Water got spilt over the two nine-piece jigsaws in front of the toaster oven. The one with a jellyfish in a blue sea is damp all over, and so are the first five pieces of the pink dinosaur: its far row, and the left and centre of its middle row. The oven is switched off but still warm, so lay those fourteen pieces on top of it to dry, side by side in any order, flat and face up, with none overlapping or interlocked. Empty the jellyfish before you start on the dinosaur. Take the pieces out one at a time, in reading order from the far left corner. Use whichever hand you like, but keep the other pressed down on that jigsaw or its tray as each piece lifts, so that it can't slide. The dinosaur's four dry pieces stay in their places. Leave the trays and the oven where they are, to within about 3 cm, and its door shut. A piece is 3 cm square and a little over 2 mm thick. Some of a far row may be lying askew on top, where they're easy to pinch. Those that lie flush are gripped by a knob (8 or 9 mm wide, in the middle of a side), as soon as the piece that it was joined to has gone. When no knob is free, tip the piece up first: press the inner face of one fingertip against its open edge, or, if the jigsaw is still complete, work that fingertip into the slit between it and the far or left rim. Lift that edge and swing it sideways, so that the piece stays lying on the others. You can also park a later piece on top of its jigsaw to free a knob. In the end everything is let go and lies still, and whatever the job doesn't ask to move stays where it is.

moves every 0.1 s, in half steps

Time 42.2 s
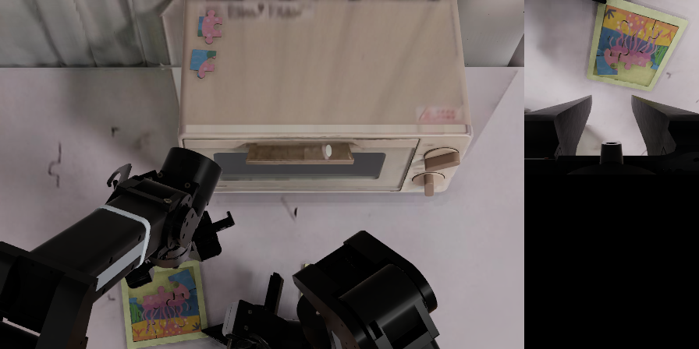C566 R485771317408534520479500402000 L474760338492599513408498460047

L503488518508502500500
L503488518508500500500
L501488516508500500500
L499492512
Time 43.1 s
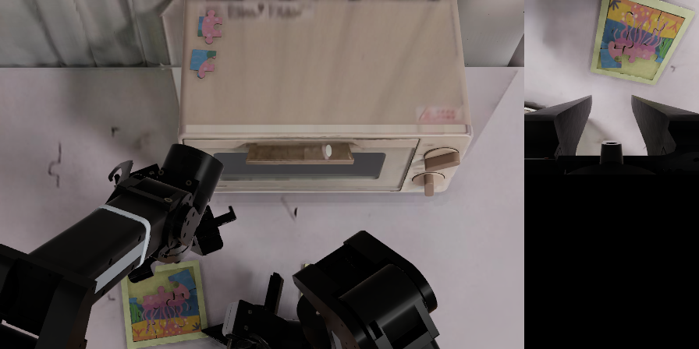C566 R485771317408534520479500402000 L475758340492598517408499461047

L487522485504500502472
L475544469506500502472
L473548467506500504484
L505524472506500502500
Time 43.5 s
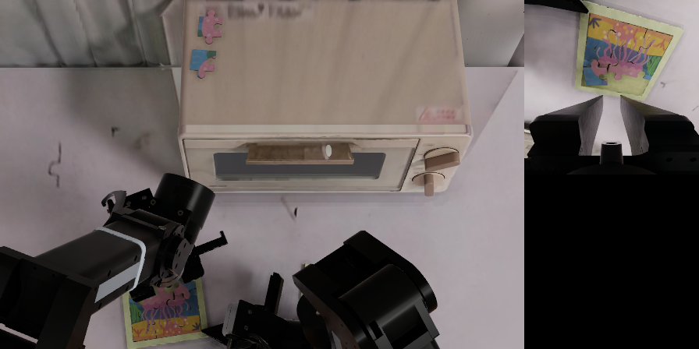C566 R485771317408534520479500402000 L471765335490598519408498461020

L531506475506500500500
L541502472
L529504473
L515512481
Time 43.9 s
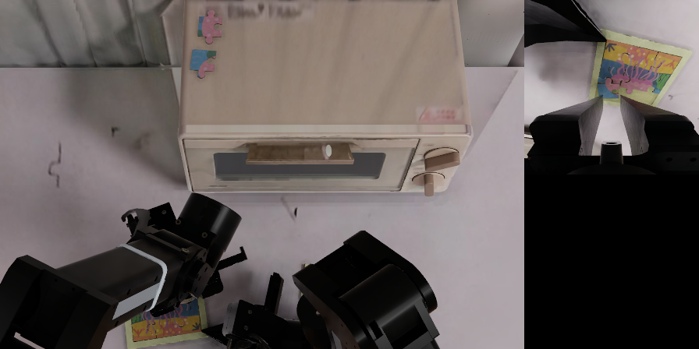C566 R485771317408534520479500402000 L478765331490597522408499462020

L509518486
L504522490
L502518492
L500516494
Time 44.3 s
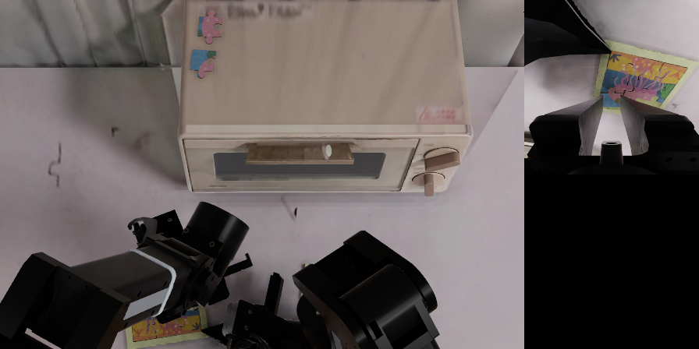C566 R485771317408534520479500402000 L479768330490597522408500461020

L498518496
L496520494
L496518496
L496512496
